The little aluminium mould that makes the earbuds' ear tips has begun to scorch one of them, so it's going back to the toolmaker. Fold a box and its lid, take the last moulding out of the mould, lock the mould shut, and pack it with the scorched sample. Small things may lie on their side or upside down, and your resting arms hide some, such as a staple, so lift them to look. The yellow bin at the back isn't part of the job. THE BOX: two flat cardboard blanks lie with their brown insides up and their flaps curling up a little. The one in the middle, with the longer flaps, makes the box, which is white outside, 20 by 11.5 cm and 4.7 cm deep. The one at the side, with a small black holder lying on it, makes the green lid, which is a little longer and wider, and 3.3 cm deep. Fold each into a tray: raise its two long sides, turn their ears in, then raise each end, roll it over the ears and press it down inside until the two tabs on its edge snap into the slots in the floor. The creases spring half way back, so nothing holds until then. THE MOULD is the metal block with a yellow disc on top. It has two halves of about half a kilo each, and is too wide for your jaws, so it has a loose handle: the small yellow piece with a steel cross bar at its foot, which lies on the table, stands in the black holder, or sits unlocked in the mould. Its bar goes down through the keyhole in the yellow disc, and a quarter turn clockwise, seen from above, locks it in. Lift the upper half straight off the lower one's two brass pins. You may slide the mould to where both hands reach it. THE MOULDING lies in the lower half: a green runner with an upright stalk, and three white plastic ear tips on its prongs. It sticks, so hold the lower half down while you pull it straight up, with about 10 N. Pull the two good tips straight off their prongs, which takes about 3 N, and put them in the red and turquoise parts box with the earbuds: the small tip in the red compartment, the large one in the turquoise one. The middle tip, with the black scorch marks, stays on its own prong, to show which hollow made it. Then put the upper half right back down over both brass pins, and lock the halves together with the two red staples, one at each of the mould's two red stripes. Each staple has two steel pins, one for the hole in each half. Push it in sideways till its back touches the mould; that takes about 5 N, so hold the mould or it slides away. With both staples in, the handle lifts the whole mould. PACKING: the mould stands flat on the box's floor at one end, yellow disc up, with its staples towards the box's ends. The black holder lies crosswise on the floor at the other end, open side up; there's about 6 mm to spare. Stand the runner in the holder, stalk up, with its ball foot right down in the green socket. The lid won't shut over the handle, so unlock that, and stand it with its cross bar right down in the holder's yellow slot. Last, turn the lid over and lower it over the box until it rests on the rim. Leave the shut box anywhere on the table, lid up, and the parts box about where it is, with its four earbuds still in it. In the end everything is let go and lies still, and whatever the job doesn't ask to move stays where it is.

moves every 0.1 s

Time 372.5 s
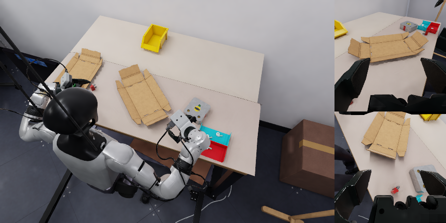C560 R506694351460563567574478564082e500682286 L412695392594527522524497403082e359694341

L505506503506505504478
L510511506513510508478
L515518510518515513469
L516521511520516515480
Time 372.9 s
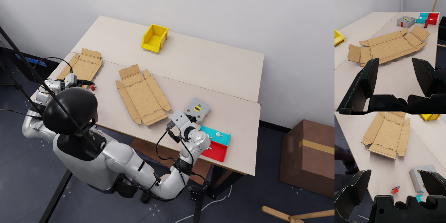C560 R506694351460563567574478564082e500682286 L416697395594531515511513402048e361694345

L519526513524520519489
L521531513528523521500
L522534514530525523500
L522536514531525524500
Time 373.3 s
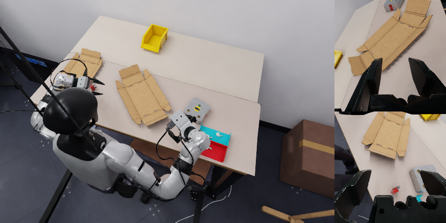C560 R506694351460563567574478564082e500682286 L424705400587549504479544413042e367694356

L522535514531526524500
L522535514531526524500
L522535515531526524500
L523535516531526524500
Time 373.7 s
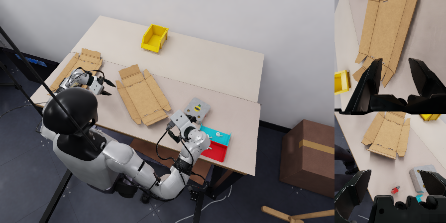C560 R506694351460563567574478564082e500682286 L432716406572569502443561446042e376693365

L514524510520518516500
L504514504509509509500
L499504501503502503500
L502498502
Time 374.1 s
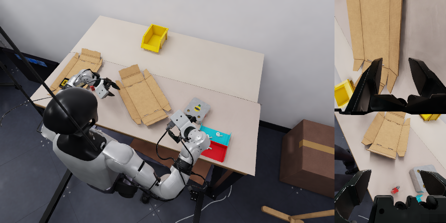C560 R506694350460563567574478564082e500682286 L434721407564577503430560460042e381692368

L503497502
L502497502
L503497501
L502497501
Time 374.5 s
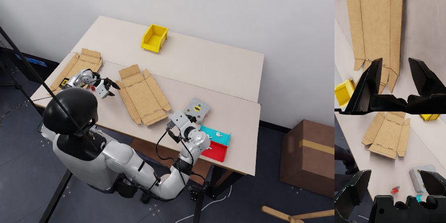C560 R506694350460563567574478564082e500682286 L434721407564577504430560461042e381692368

L501498501
hold
hold
hold
L501506501
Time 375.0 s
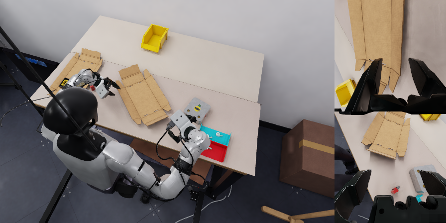C560 R506694350460563567574478564082e500682286 L435721408564577504430561461042e381692369

L502510502
L502513502
L501512502
L501510502
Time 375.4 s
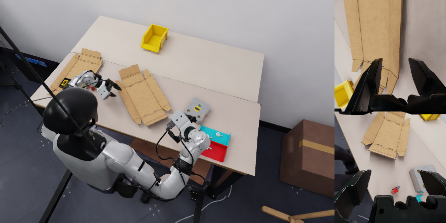C560 R506694350460563567574478564082e500682286 L435724408564576504431561461042e382693369

L501509502
L501509502
L501510501
L500507501
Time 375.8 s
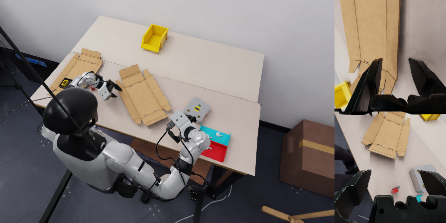C560 R506694350460563567574478564082e500682286 L436727409564576504431561461042e384693369

L500504500
hold
hold
hold
L501503499
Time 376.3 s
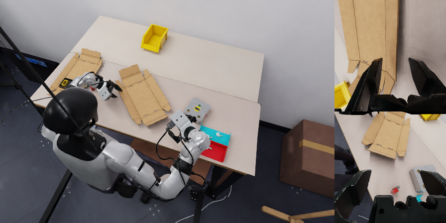C560 R506694350460563567574478564082e500682286 L436728409564577504431561461042e384693369

L501506499
L500509500
L499510500
L499510500
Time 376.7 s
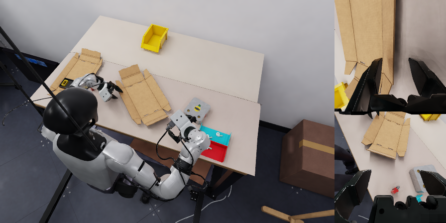C560 R506694350460563567574478564082e500682286 L436730409564576504431561461042e385693369

L500508500
L500506499
L498506498
L500500500500500500500
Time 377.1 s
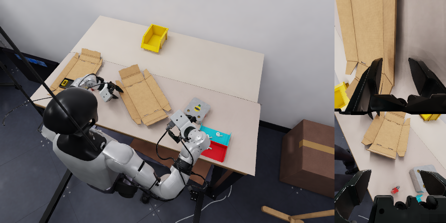C560 R506694350460563567574478564082e500682286 L436731410566575505432562462042e385693369

hold
hold
hold
L504501502
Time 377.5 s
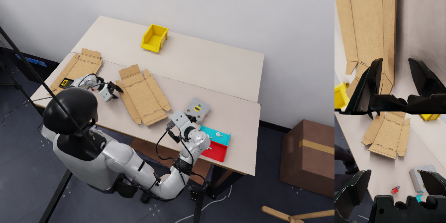C560 R506694350460563567574478564082e500682286 L437731410566575505432562462042e385693370

L508500504
L511500505
L511499506
L511499506
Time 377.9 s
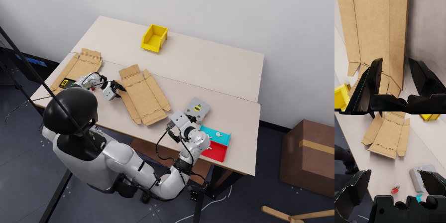C560 R506694350460563567574478564082e500682286 L440730411565576505431562462042e389692371

L511499506
L504503502500500500484
L498505498500500500484
L494506496500500500475
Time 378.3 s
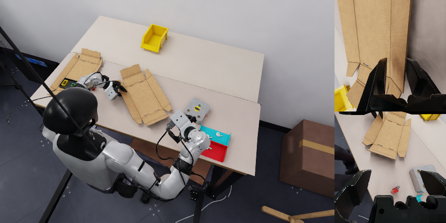C560 R506694350460563567574478564082e500682286 L442731412565576505431562461027e391692372

L493505497501500500483
L495502499501500500491
L498498501501500500495
L499495501500500500495
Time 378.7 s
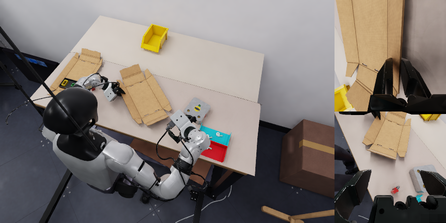C560 R506694350460563567574478564082e500682286 L441732411566575505432562462011e389693371

L500493502500500501489
L501492501499500501490
L498497500
L498499500
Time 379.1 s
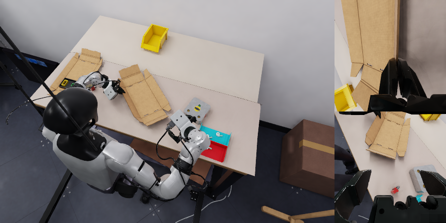C560 R506694350460563567574478564082e500682286 L442729412566575505431562462003e390692372

hold
hold
hold
hold
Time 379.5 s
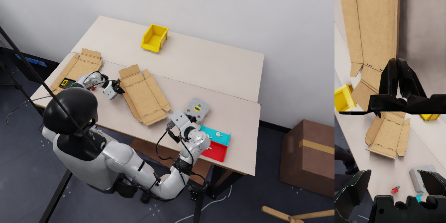C560 R506694350460563567574478564082e500682286 L441729412565576505431562462003e390692372

hold
hold
hold
hold
L500499504499490501498
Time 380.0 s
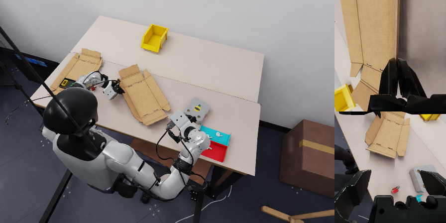C560 R506694350460563567574478564082e500682286 L441729412565576505431562461003e390692371

L501498508498479502498
L504497512499471501498
L506497514499469500498
L508498515501469500498
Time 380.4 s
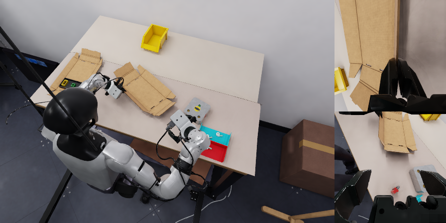C560 R506694350460563567574478564082e500682286 L443729415560577522446559441003e389697368

L509498516501469500498
L510498517501469501498
L511499517501469501498
L506499512502479501498
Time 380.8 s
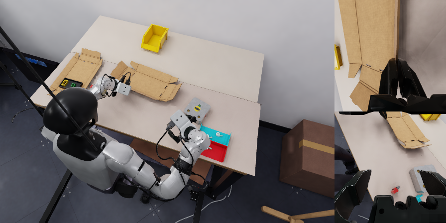C560 R506694350460563567574478564082e500682286 L448729419550577540469558425003e396701366

L501500506502489501498
L498500503502497502498
L500499501
hold
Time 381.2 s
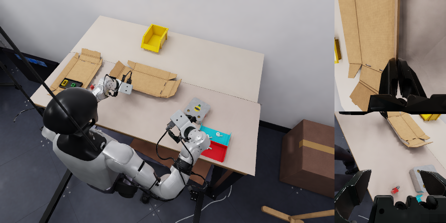C560 R506694350460563567574478564082e500682286 L447729420546578543473558424003e398701366

hold
hold
hold
hold
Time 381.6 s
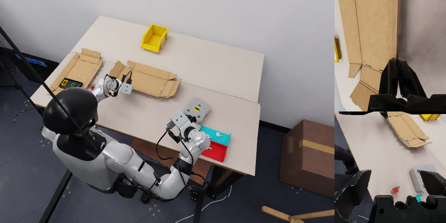C560 R506694350460563567574478564082e500682286 L447729421545578544473559424003e398701366

hold
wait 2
R502503503499495495491 L501500499501500499514
R504506505499491489491 L500500499501500499507
R507508507498487485486 L499500498500500500510
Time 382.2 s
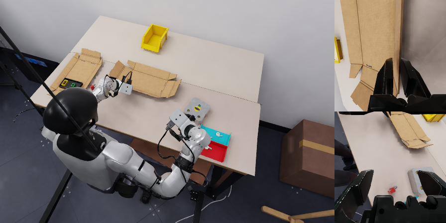C560 R507695352460565565569474568074e501682287 L447729420546577544473560424011e398702366

R507510507498487484490e508482508 L497499497
R508510507498487484489e508479508 L490489486
R506510507498487485493 L483478475
R506510508499486486491 L475471471498503504513
